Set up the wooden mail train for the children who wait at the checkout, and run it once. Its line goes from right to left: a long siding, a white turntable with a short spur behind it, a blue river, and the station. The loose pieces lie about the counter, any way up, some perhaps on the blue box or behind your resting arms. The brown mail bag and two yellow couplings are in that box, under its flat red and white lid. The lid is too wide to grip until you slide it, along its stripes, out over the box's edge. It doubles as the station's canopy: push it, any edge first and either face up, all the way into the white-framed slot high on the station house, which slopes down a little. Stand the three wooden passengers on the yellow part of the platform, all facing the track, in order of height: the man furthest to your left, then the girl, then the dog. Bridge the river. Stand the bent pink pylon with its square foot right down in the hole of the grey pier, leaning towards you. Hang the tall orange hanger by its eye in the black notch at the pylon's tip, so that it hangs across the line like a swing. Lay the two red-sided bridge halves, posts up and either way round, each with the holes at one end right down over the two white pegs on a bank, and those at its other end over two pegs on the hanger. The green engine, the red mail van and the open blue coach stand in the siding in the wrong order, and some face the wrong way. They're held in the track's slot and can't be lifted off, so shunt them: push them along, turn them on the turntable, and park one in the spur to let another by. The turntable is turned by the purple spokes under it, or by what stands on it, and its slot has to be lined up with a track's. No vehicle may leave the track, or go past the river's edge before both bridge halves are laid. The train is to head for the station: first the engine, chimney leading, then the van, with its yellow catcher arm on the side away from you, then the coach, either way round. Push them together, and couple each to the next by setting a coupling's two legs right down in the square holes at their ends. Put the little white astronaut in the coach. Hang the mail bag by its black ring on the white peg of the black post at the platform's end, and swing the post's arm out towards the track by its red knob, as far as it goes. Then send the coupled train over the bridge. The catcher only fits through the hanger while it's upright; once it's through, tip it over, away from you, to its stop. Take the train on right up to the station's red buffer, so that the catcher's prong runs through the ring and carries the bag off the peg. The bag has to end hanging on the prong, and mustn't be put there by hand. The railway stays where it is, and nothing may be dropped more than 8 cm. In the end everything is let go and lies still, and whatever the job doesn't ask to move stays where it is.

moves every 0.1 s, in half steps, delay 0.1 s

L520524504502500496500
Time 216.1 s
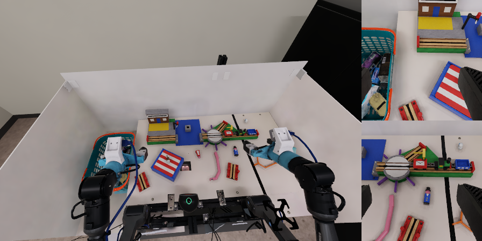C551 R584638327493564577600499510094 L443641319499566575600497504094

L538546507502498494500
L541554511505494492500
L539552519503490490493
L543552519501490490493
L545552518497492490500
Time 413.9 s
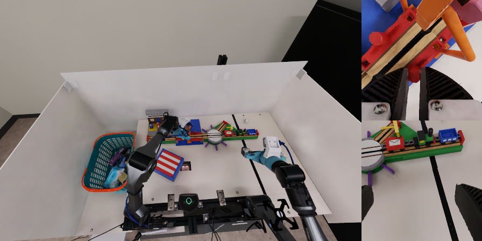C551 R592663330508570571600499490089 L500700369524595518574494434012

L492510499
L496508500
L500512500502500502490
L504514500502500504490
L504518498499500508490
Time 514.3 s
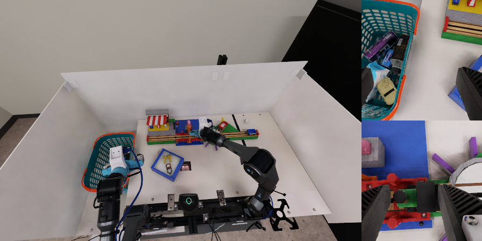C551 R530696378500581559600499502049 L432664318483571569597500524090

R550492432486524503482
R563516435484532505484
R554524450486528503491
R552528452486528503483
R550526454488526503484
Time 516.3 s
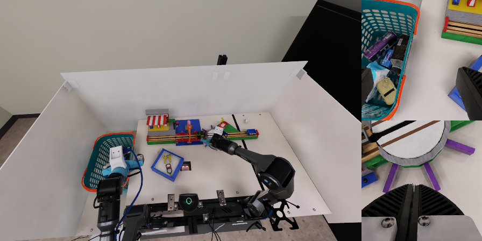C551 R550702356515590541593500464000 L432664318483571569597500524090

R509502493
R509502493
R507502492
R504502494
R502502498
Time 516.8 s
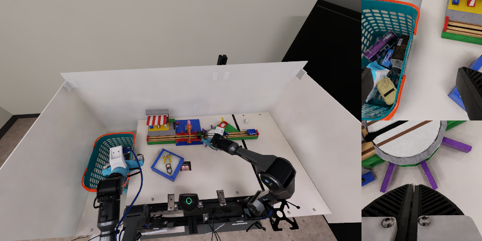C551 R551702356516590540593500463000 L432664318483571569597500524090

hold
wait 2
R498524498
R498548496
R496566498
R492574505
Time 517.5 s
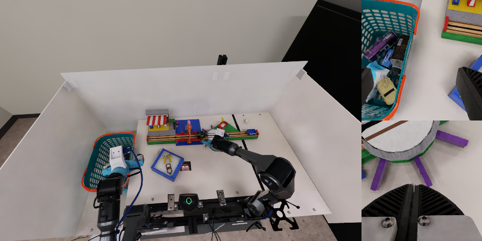C551 R553708354517591538592499461000 L432664318483571569597500524090

R501550508
R511524511
R527508512
R543502515
R551500520
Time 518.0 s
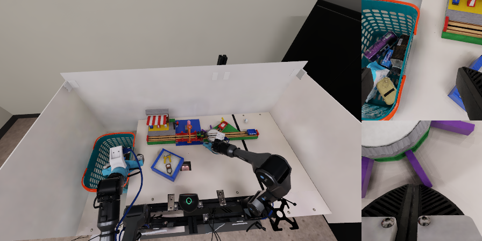C551 R557714354517591538592499461000 L432664318483571569597500524090

R546500524
R536498523504494498500
R524498522504494500500
R518498522
R514498521
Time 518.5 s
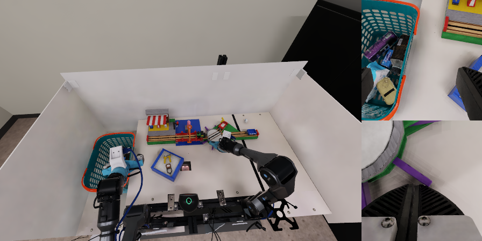C551 R566714357517591538592499461000 L432664318483571569597500524090

R507498517
R503498514
R503498516
R503498514
R503498516
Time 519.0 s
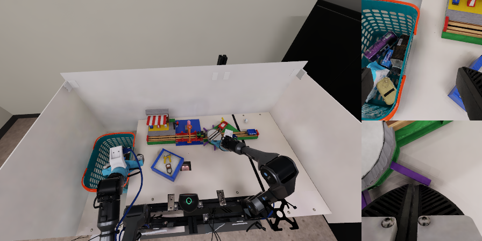C551 R569714359517591538593498462000 L432664318483571569597500524090

R503498518
R499498516
R495498514
R491496513
R491498513
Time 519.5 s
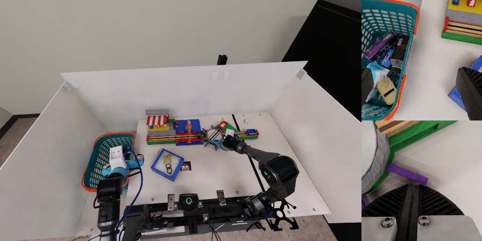C551 R570714360517591538593498462000 L432664318483571569597500524090

R491498513
R491498511
R493498508
R496500504
hold
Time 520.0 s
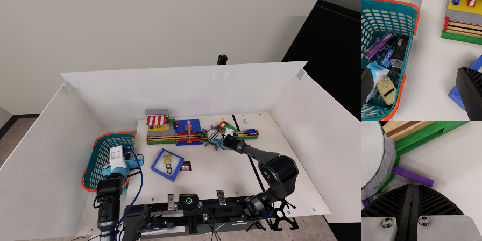C551 R569714361516590540593500463000 L432664318483571569597500524090

hold
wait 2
R494472496
R491444491
R500430504502486498514
R509428517502472496514
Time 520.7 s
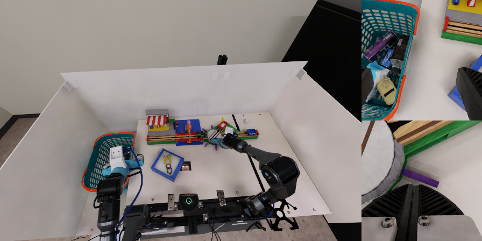C551 R568708362514590541594501465003 L432664318483571569597500524090

R514440529502460496525
R517448535502456496516
R517454537502454498522
R513456539504452498515
R509458543506450500519
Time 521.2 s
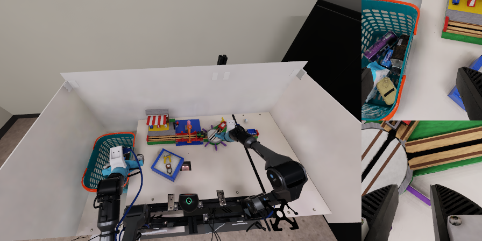C551 R571699369503590543600500494041 L432664318483571569597500524090

R507460545508450501512
R507468545506450500513
R507476543506452500508
R507482539502452500509
R507488537502452500506
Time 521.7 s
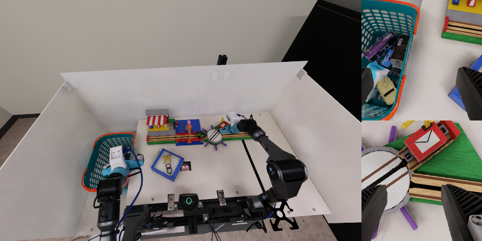C551 R573693379488588546597500525060 L432664318483571569597500524090

R505492535502450500500
R505496535502450500500
R504498530500454500500
R502498526500460500500
R501498518500466500500
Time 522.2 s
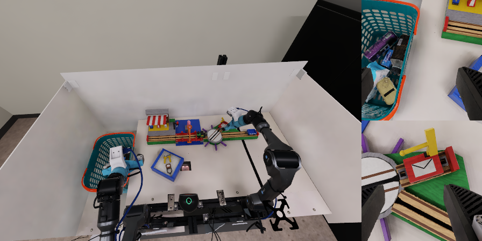C551 R575692388473587541583499555064 L432664318483571569597500524090

R497498508500478502500
R498498506500482502500
R498498506498484502500
R499498508498482502500
R499498508498480502500
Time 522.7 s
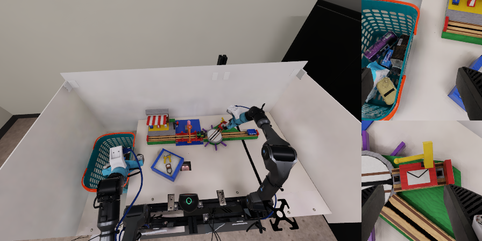C551 R576692392467587537573498569064 L432664318483571569597500524090

R499496508500480502500
R498496504500486502500
R496496498498492504500
R494496494
R494496494
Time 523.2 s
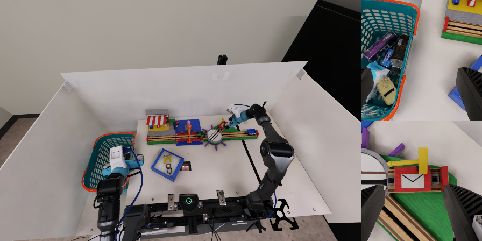C551 R576692394464587535567498574064 L432664318483571569597500524090

R496496494
R496496494
R496496494
R498498496
hold
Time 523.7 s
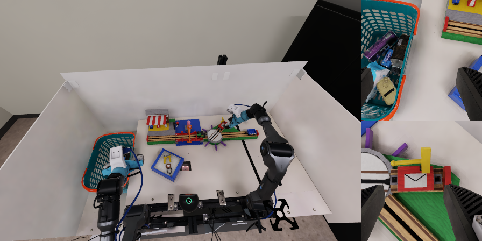C551 R576692394463587533566500575064 L432664318483571569597500524090

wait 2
R487522509
R474548520
R476554524
R476552520
R483542515
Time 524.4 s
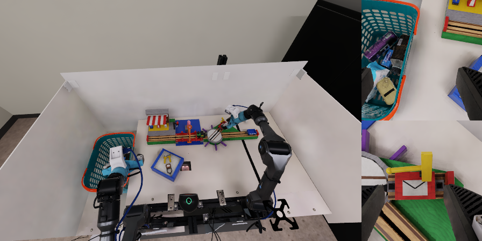C551 R573698396462587533566500575064 L432664318483571569597500524090

R485536515
R489526511
R491518507
R496512504
R496510504
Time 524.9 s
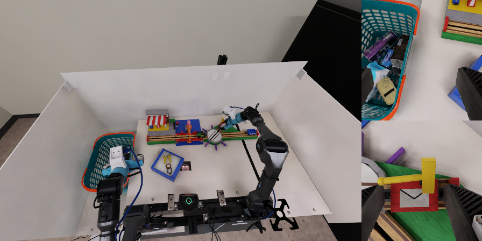C551 R572701398462586533566500575064 L432664318483571569597500524090

R488508495
R481508486
R466506469
R457498459
R448500448502500500494
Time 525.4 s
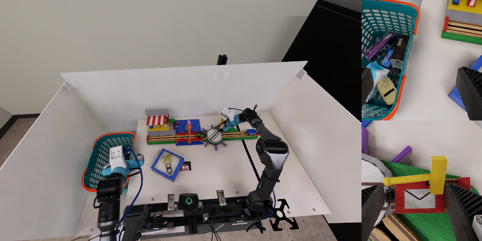C551 R569703394463587533566500575064 L432664318483571569597500524090

R450498450502500500494
R465498465
R470498472
R476498476
R476498476
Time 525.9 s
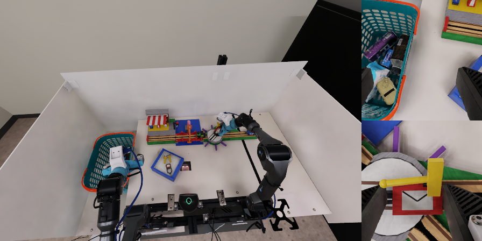C551 R560703385463587533565499576059 L432664318483571569597500524090

R479498480
R483498483
R485498485
R487498487
R487498487
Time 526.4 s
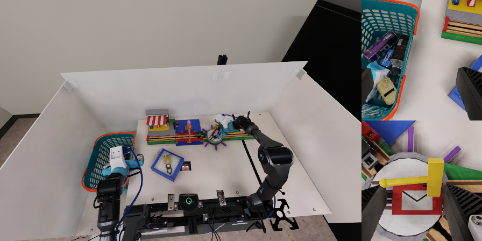C551 R557703382463587533565499576059 L432664318483571569597500524090

R487498487
R489498489
R492498493
R496498496
hold
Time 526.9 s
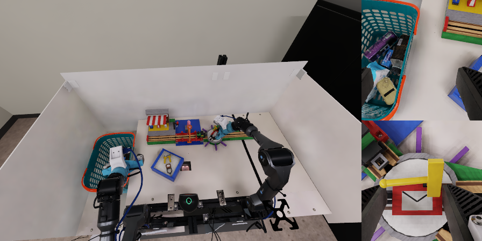C551 R555703380462587533565499576059 L432664318483571569597500524090

hold
hold
hold
hold
hold
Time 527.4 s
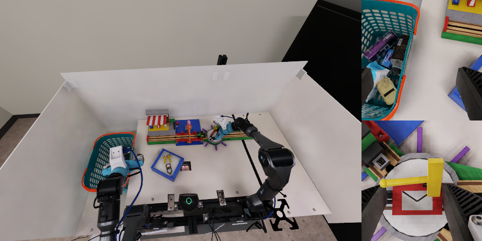C551 R555703380462586533566499575059 L432664318483571569597500524090

hold
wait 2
R506496504500500500504
R512494505
R518478497
R521462490
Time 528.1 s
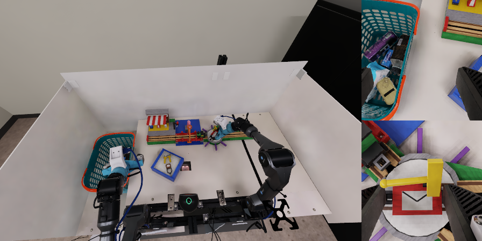C551 R555702380463586534566499575062 L432664318483571569597500524090

R531448482498512500495
R536444477498524500495
R536460479496538502490
R534480479494544502492
R532496480492546501488
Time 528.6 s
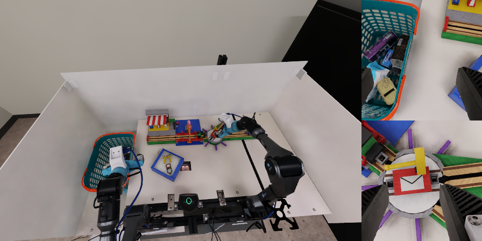C551 R562693376469587539578500562052 L432664318483571569597500524090

R531496486494548502492
R531496490496548500489
R531498490496550500492
R531504490496550500488
R533508491496550500492
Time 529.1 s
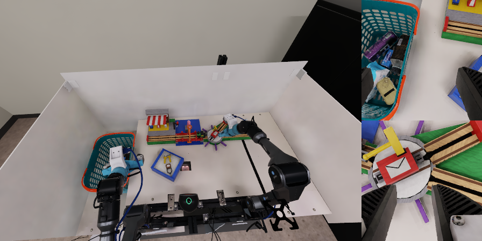C551 R567692372484588544595501532034 L432664318483571569597500524090

R533514493498548500488
R533516493498548500492
R531522492498548500488
R531526490498550500492
R529526492498546500490
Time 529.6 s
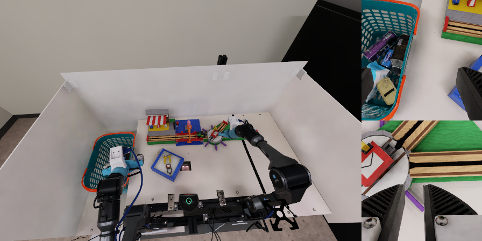C551 R573696370499590544600501501017 L432664318483571569597500524090

R527526492498540500493
R523524494496532500500
R516522495496520498500
R514522495494516498493
R515522493494516498493
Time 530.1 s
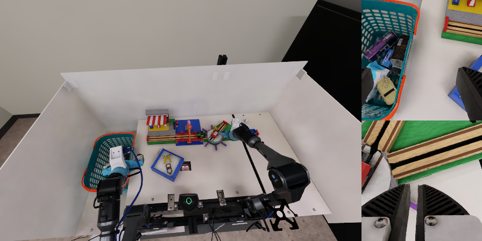C551 R577698369509589544597502476000 L432664318483571569597500524090

R517524491494520498500
R519526489492522497500
R519526487492520495500
R515522487492512495500
R511516491494506496500
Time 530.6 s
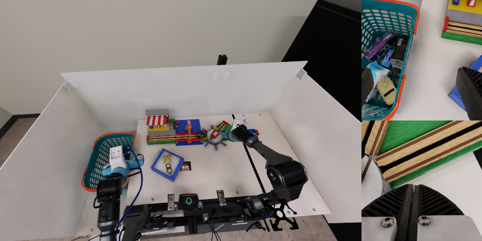C551 R579701368514590542593502464000 L432664318483571569597500524090

R509512493494502496500
R509512493494502496500
R509512493494502496500
R509512493494500496500
R507510492494500498500
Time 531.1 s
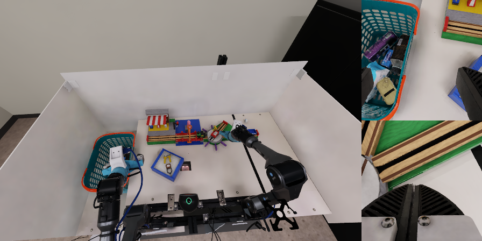C551 R579702368515590541593501463000 L432664318483571569597500524090

R504506496
R504504498
hold
hold
hold
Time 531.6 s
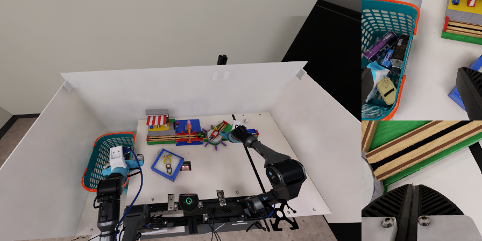C551 R580702367516590539593499464000 L432664318483571569597500524090

R502522502
R504544502
R502562502
R502566506
R492542501
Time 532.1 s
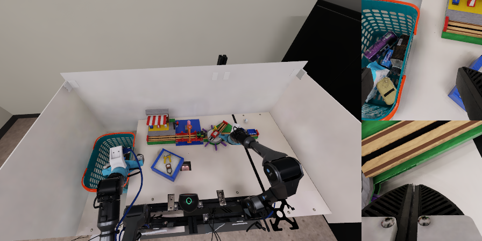C551 R580711366516591537593498464000 L432664318483571569597500524090

R484518497
R471500486
R458496477
R450494474
R454494476
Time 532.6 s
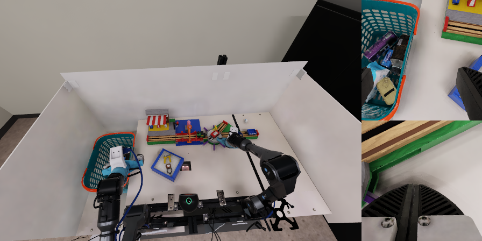C551 R575714363516591538593499463000 L432664318483571569597500524090

R462494479
R469494484
R475496488
R481496490
R483496493
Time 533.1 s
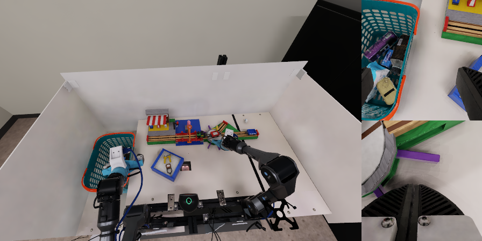C551 R568714360515591539593500463000 L432664318483571569597500524090

R483496493
R488496495
R488496497
R486496499
R488496499
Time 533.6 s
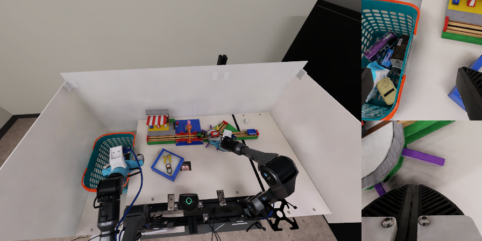C551 R566714359516591539593500463000 L432664318483571569597500524090

R492496501
R496496504
R496496504
R496496504
R498496504
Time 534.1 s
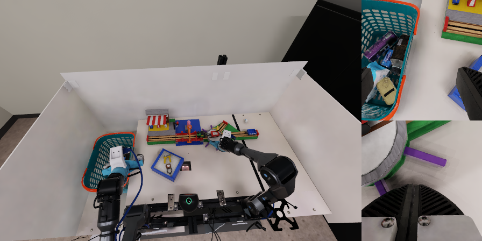C551 R565714358516591539593500463000 L432664318483571569597500524090

R498496504
R500498504
hold
hold
hold
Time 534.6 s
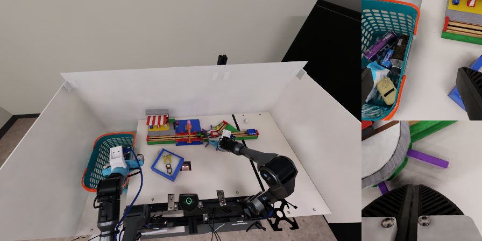C551 R565714359516590540593500464000 L432664318483571569597500524090

R508472501
R514444501
R538438507512492499514
R561444511522486498509
R550468508518488497505
R553482512522484496508
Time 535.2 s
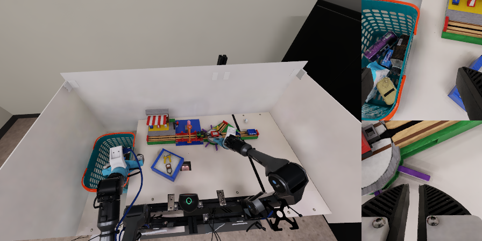C551 R573704360516587547594500466009 L432664318483571569597500524090

R561484517526478496508
R553486516524480498505
R557482519524480496513
R563480521527480494512
R569480521529480494507
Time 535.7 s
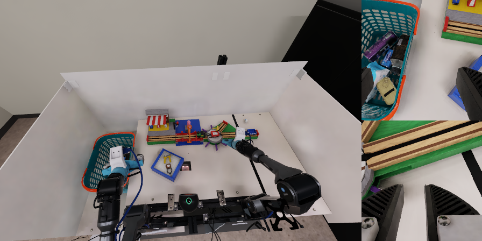C551 R586702363513578561597501477027 L432664318483571569597500524090

R571480522527482494514
R571480522524482496513
R569478519522482496507
R569478519520480496513
R567480519518478497513
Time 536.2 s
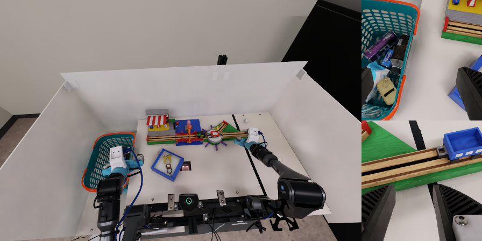C551 R604698368511566574599499486046 L432664318483571569597500524090

R561484519514480499507
R537488515512484501500
R531484514510486501513
R529486514510486501513
R529486514508486501507
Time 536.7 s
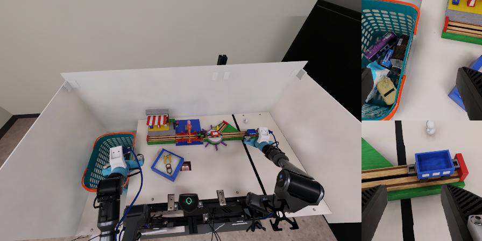C551 R615697371504562579600499495064 L432664318483571569597500524090

R523488512508486501500
R517488509508488501500
R511488507506490500500
R509490507506492500500
R509490509506492502500
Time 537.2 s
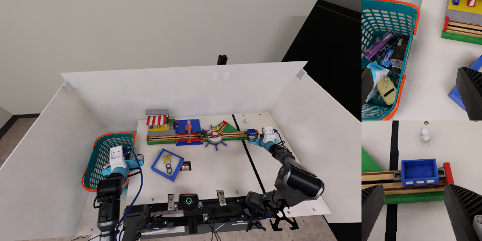C551 R620696372500559580600498501065 L432664318483571569597500524090

R511490507506492502500
R509490507506492500500
R504490506506494500500
R498492504504496502500
R496492504
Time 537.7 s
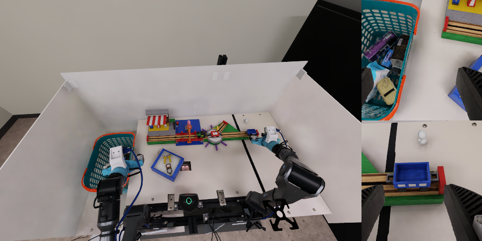C551 R623696373498558581600498504065 L432664318483571569597500524090

R496492504
R496492504
R496492504
R496494502
R498496502
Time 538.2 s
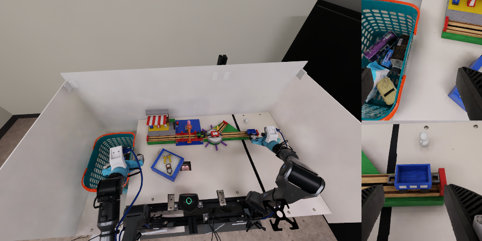C551 R622695373497558582600499505065 L432664318483571569597500524090

hold
hold
hold
R496514524
R490530547502500500500
R490532549
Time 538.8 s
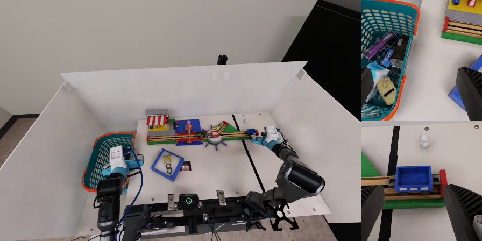C551 R621697376495557582600501505065 L432664318483571569597500524090

R497528540
R502522530
R504520528
R503514518
R501508508
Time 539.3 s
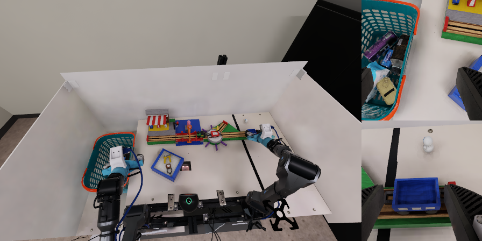C551 R621701383495556583600501505065 L432664318483571569597500524090

R502504500
R502504498
R490504497
R478504496
R456504495
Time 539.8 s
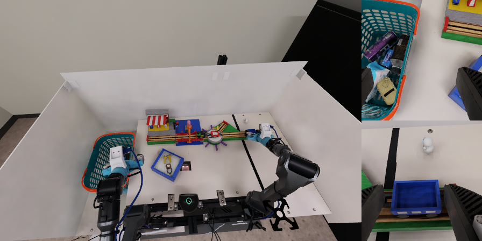C551 R620701384496556582600500505065 L432664318483571569597500524090

R441504491
R429502490
R425502488
R425502488
R427502488
